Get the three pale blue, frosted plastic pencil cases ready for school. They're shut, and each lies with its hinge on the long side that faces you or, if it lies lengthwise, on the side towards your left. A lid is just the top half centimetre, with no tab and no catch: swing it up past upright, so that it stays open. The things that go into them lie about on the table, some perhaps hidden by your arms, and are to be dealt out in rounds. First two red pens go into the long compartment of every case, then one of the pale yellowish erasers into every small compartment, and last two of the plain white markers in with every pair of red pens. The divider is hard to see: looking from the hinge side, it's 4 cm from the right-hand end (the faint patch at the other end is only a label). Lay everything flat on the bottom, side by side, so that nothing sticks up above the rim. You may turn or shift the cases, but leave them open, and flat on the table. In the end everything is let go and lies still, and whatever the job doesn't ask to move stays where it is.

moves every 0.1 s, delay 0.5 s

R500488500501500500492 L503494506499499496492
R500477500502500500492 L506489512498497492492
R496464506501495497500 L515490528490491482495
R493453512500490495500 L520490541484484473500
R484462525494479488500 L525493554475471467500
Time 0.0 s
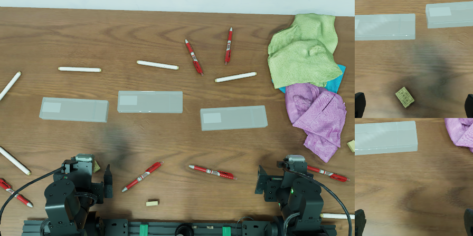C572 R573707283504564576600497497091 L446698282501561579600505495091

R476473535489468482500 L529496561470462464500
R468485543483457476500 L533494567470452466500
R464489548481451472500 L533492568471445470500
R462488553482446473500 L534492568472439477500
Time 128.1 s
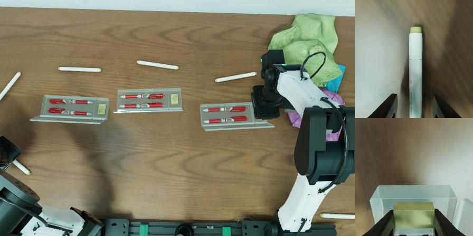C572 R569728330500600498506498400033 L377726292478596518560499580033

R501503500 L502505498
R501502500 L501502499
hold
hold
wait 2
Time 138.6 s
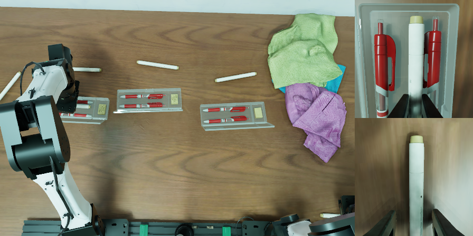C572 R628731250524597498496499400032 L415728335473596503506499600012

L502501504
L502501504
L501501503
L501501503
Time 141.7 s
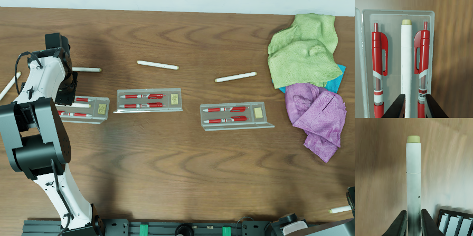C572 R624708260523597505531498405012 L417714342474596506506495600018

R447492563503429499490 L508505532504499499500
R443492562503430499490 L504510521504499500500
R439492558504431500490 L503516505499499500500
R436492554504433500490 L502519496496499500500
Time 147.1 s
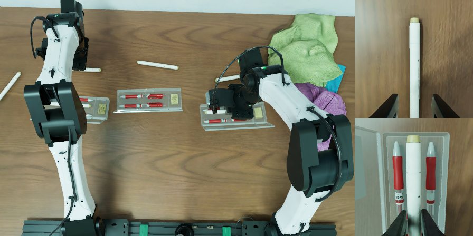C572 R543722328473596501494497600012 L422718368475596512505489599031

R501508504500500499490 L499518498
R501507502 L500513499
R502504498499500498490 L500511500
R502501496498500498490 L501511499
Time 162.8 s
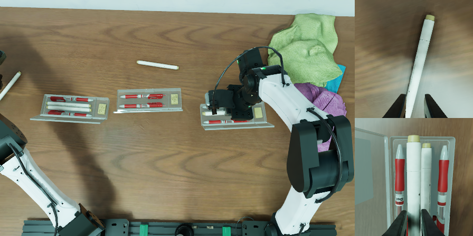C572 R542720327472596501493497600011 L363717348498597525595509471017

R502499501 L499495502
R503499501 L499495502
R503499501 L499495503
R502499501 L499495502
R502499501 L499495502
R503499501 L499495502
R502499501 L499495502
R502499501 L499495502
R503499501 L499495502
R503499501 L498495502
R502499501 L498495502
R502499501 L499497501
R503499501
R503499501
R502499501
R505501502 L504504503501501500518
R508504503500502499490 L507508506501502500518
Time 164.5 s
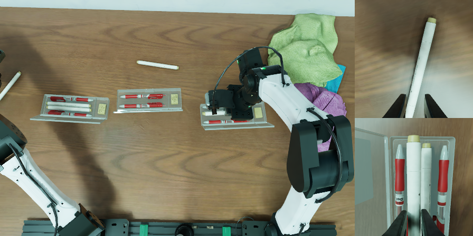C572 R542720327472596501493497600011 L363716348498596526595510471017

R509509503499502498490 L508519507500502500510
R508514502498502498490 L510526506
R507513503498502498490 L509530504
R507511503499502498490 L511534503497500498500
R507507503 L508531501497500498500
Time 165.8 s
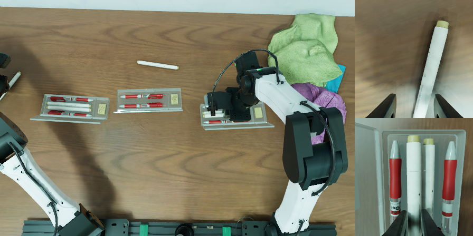C572 R542727328473596498493500600011 L362726351496596529595513471035

R504499502 L506509499
R504499502 L505509499
R503499502 L505508499
R502499501 L505507499
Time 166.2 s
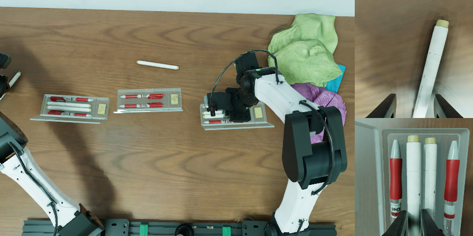C572 R542727327473596497493501600011 L362726351497596529595512471035

R501499501 L505506500
L505506500
L504506500
R501499501 L504506499
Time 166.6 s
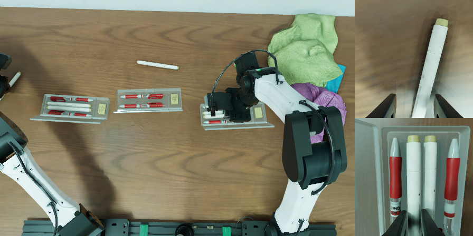C572 R543727328474596497494501600011 L362727350497596528595512471035

L504506499
L505506500
L505506500
L505506500
L505506500
L505506500
L504506500
L504506499
L503506499
L503506499
L503506499
L503505499
L508508501498500499500
L513510503498502499500
L512510502
L511509501
L502504499499500500500
L495500496500498500500
L495500496
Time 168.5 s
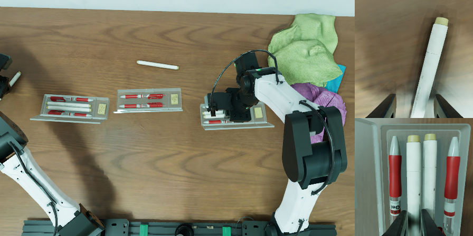C572 R543728328474597497494501600011 L362728350497596528595511471035

L498500498
L498500498
L498500498
L498500498
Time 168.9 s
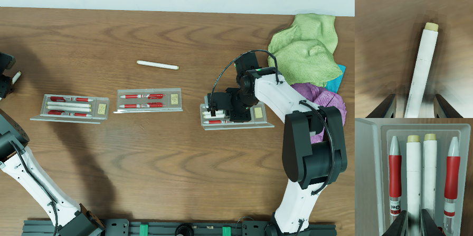C572 R543728328474597497494501600011 L364729351498596527595510470035

L498500498
L498500498
L498500499
L498500498
L498500498
L498500498
L498500498
L498500499
L498500498
L498500499
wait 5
R500499501500500500514 L499500499500500501466
R500499501500500500505 L499500499500500501466
L500501499499500500488
L501501498499500500489
L501501499499500500489
L501501499499500500489
hold
L498479502502500502490
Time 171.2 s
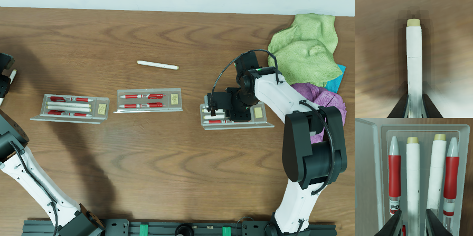C572 R543727328474597498494501600016 L363728351498596528595511471012

L495456505504500505490
R499484505503500501500 L505440508505503505490
R497467511506500501500 L513426512507505506490
R505450507505506500500 L536432509506511505490
R513437502504512499500 L554442507506516504490
R528439485500525497500 L579461504504522502490
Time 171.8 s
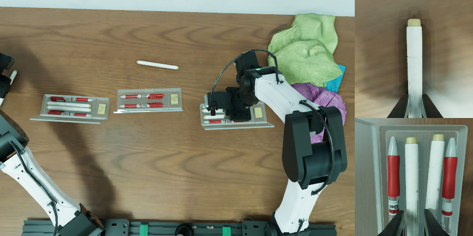C572 R543727328474597498494500600016 L364728350499596526595509471012

R539447473497535494500 L591478502503526501490
R548464462493548493500 L596487498503528499490
R553481454490556493500 L595487497503529499490
R556497451489564493500 L593484496504530499490
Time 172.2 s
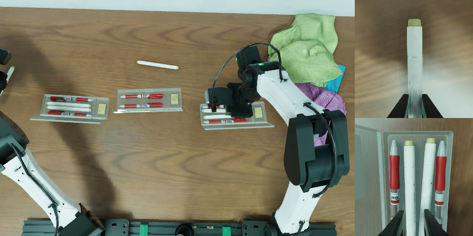C572 R544716328475597499496500600016 L371714349499596527594510467012

R556504451489567493500 L592483497504531499490
R551506454490566493500 L593484496504532499490
R547506457491563494500 L593486495504533499490
R535509466493550495500 L593487493504534498490
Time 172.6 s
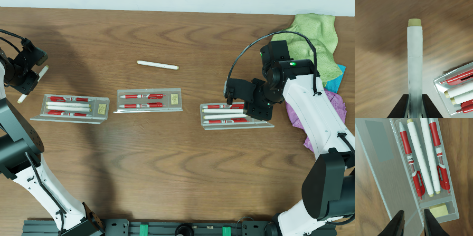C572 R555701321480598505529501596016 L397713348506597525584508446012

R525512474495539496500 L592487491504534498490
R513517482495524498500 L591490493503534498490
R507520487494514499500 L591494495502534497490
R503516492496507499500 L581495496501530497490
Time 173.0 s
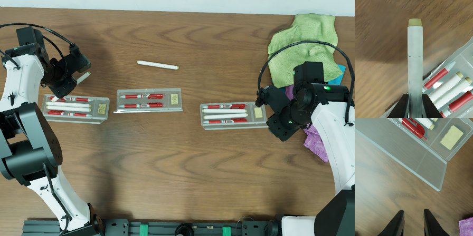C572 R574699306491599507586504551016 L430712345517597520560506420012

R502515492496504499500 L571495498502527497490
R499514492496502500500 L549507496500519498490
R495514492496499501500 L532517493499514498490
R496513493496499501500 L517517495499508498490
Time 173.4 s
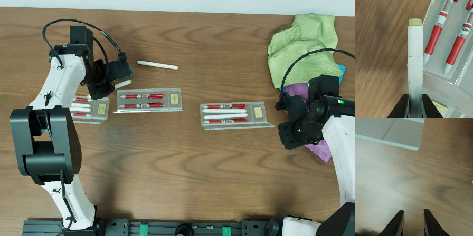C572 R580702300495600504597504525016 L456712343523596514533505406012

R497512492496500501500 L510513496500505499490
R498511492496500501500 L508509493499504499490
R498511492496500501500 L507508493499504499490
R498511493496500501500 L503507495499503499490
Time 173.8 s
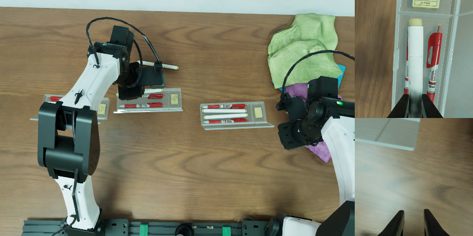C572 R580703300495600505598504522016 L478714341527596506508504400012

R498511493496500501500 L499508496499501500490
R498510493497500501500 L500507496
R498510493497500501500 L502506495
R498510493497500501500 L502505495
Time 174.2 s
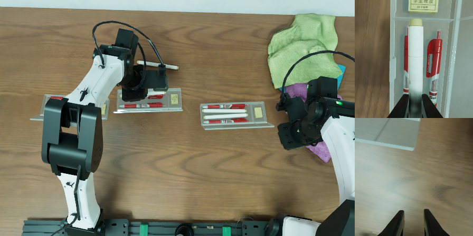C572 R580703300495600504598504522016 L478717342527596506507505400012

R498510493497500501500 L502505495
R498510493497500501500 L502505495
R498510493497500501500 L502504496
R498507494 L502502498
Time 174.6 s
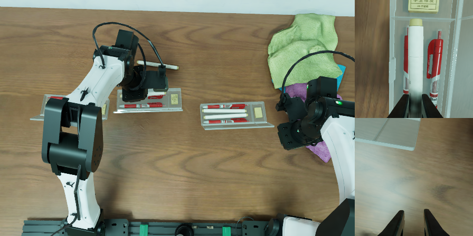C572 R580704300495600504598504522016 L478717342527596507507505400012

R498505496 L501501499
R499502498
R499502499
hold
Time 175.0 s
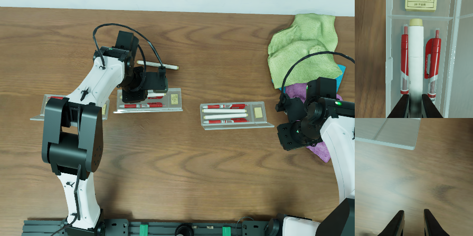C572 R580705300495600503598504522016 L478718341527596506507504400012

hold
hold
hold
hold
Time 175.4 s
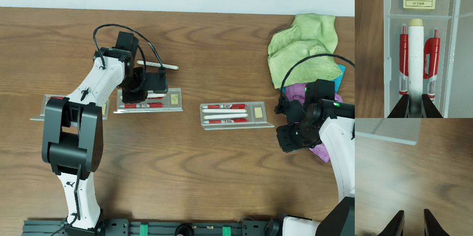C572 R580706298495600502598505521016 L478719341527596505507504400012

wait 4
L500502499499501500490
L499505499499503500490
L499510499499504501490
L499512499499505501490
L499513500499503501490
L499514501498502501490
L499513501
L499512502
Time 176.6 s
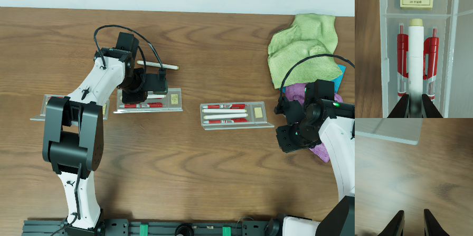C572 R579706298494600501598506521016 L478721340527596504504503400012

L500506503500500500490
L500504501
L502503497498499501490
L504501494496499501490
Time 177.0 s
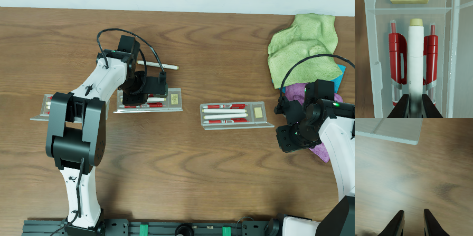C572 R579706298494600501598506521016 L478726339526597500501500400012

L503500494496498501490
L502500495497498501490
L500499501500499501490
L498499506502500500490
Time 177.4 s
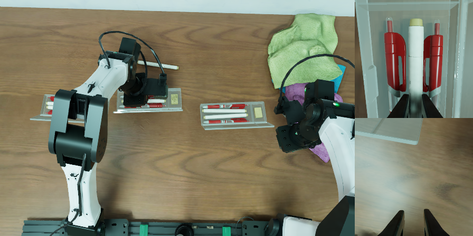C572 R579706298494600501598506521016 L478728340526597500501500400012

L498499510504500499490
L498499513505500499490
L499500513505499499490
L498500509503498499490
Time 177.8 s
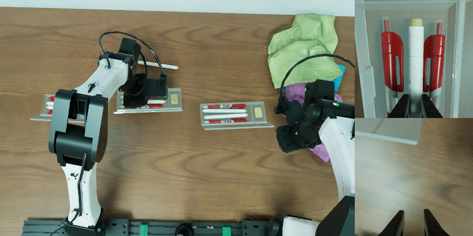C572 R579706298494600501598506521016 L478728339526597499501499400012

L498500507
L497500504
L497500503
L497500503
L497500503
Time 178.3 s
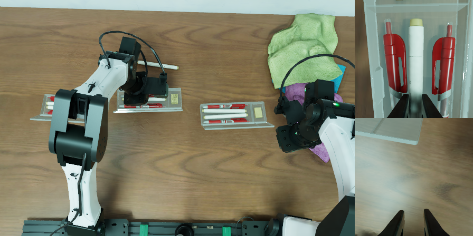C572 R579706298494600501598506521016 L478728342527596504501503400012

L497500503
L498500503
L498501503
L498501502
L498501502
L498500502
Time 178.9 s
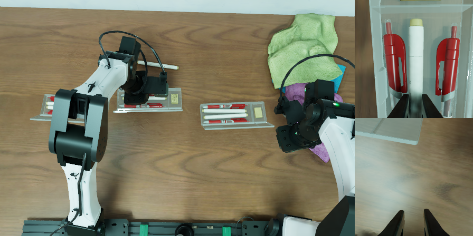C572 R579706298494600501598506521016 L478728343527596504501504400012

L498500502
L498501501
L499500502
L499500501
L498500501
L499500501
L499500501
L499500501
L499500501
L499500501
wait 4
L499500501500500501514
L499500501500500501506
L500482507504500500500
L501461514508500500500
L503451519506501498500
L506444525505501497500
L512442546508501493500
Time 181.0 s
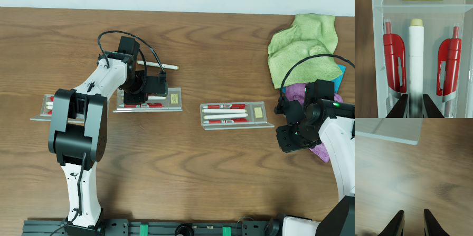C572 R579706298494600501598506521016 L478729343528596504502503400021

L517449560509502489500
L520471564508502487500
L520487560506502487500
L517500543504503490500
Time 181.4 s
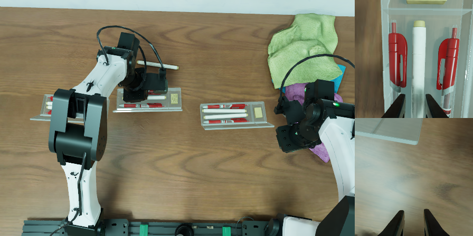C572 R579706298494600501598506521016 L478721346528596503503502400018

L514506529505503492500
L510504511503503494500
L507499501501503496500
L506494500502503496500
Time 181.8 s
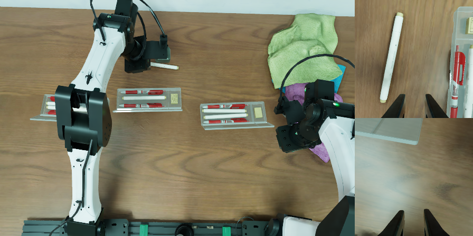C572 R579706298494600501598506521016 L482710367536593511506509401018

L505495500502503497500
L503500499501502498500
L502505496500502500500
L501503496
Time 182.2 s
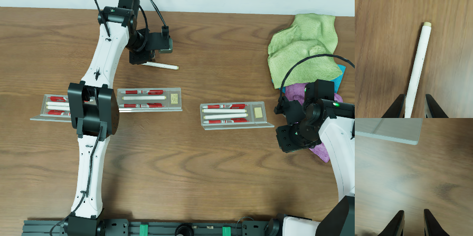C572 R579706298494600501598506521016 L484715373540591511506509401018

L502498496
L502494498
L502494498
L502494498
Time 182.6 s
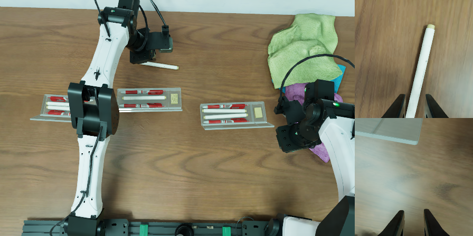C572 R579706298494600501598506521016 L485717373541590512506510401018

L502494498
L502494498
L502494498
L502494498
L502493499
L502491500
L502490501502502499500
L502490501
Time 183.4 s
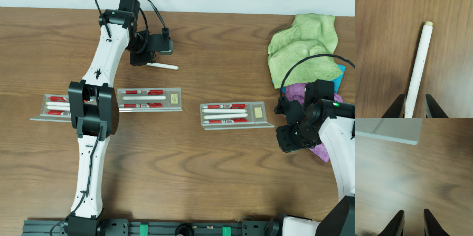C572 R579706298494600501598506521016 L485718373541591510506509401018

L502490501502502499500
L502489502503501499500
L502489502503501499500
L502490501
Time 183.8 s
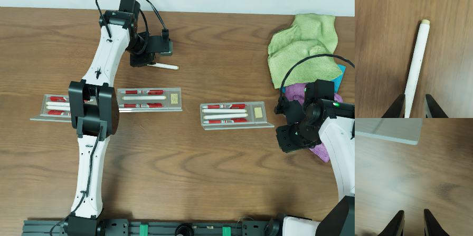C572 R579706298494600501598506521016 L484719372541591509505508400018

L502489501
L502489502
L502489502
L502488502
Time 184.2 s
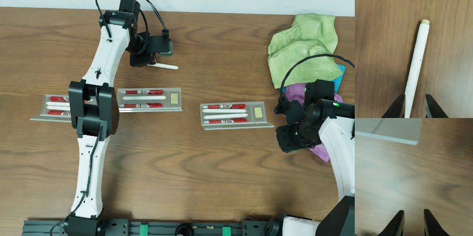C572 R579706298494600501598506521016 L484719372541591509505508400018

L502488502
L502488502
L502488502
L502488502
L507493501502502499517
L512497501502502499517
L515506503502502499509
L514516503
L515524500499500500500
L516531496497500500500
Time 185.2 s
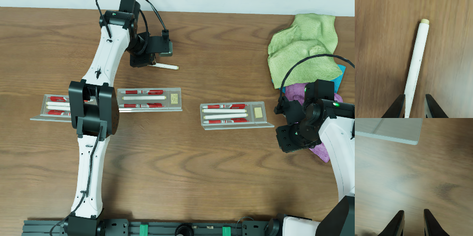C572 R579706298494600501598506521016 L484719372541591509505508400026

L510528497497499500500
L503524497496499500500
L501517497496499500500
L501511498
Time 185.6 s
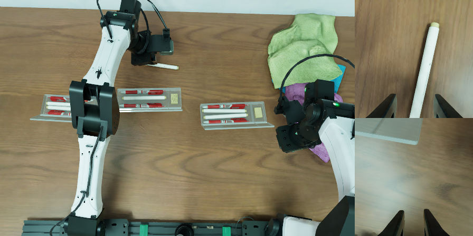C572 R579706298494600501598506521016 L486720375541590513504513401034

L503507498
L504504499
L504504499
L504504499
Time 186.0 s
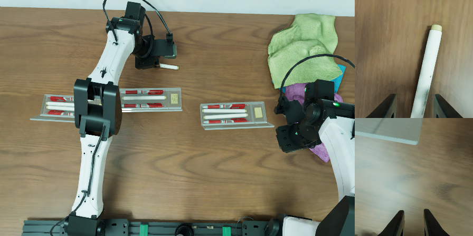C572 R579706298494600501598506521016 L488726375542590513505512401034

L504504499
L504504499
L503504499
L503504499
L504504499
L504504499
L504504499
L504504499
L504504499
L503503499
L502501500
L501499501
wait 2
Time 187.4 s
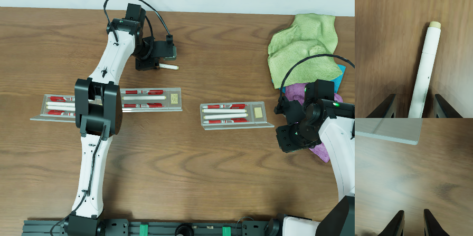C572 R579706298494600501598506521016 L488728374541590512505511401034

L501499501
L501499501
L501499501
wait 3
L501499500501501500466
L501499500501501500466
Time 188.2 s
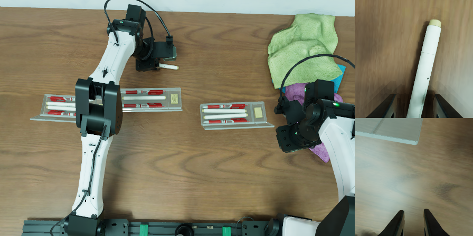C572 R579706298494600501598506521016 L488729374541590511505510401034

L501499500500501500488
L501499500500500500490
L501499500501500500490
L501499499501501500490
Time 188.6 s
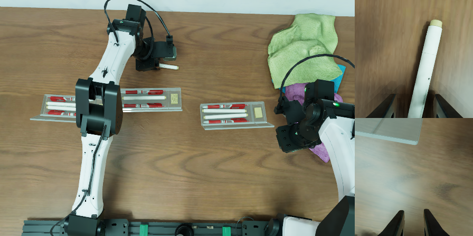C572 R579706298494600501598506521016 L488729374541590511505510401024

L501477503503501500490
L502455507507501499490
L500445500506501499490
L497443488504501499490
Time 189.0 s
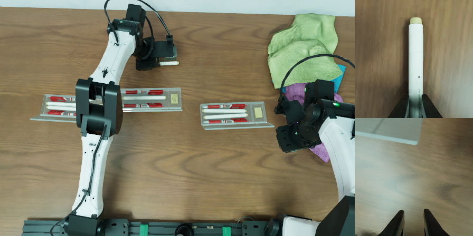C572 R579706298494600501598506521016 L488729375541590511505510401012

L493442472503502499490
L489444460504503498490
L485458445503504497490
L482473436501504497490
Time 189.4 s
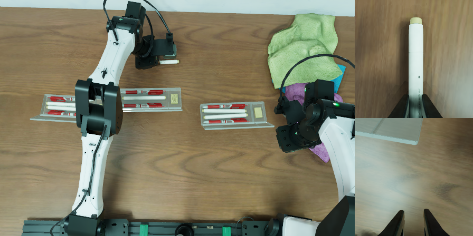C572 R579706298494600501598506521016 L488725374541590511506510401012

L479485438499503497490
L481489445500503498490
L487496463502503498490
L492502476503503498490
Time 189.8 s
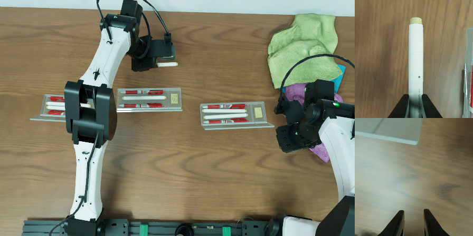C572 R579706298494600501598506521016 L486713362542590509504508400012

L495511487501503498490
L496517488498502499490
L497511493
L497511493
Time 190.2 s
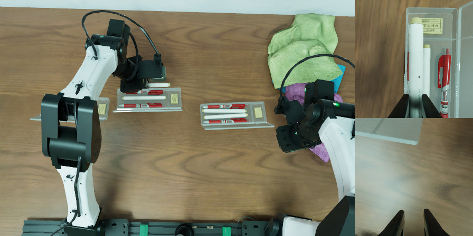C572 R579706298494600501598506521016 L480712343543590504503503400012

L496510493499501500490
L495509493499500501490
L495508493
L495507493
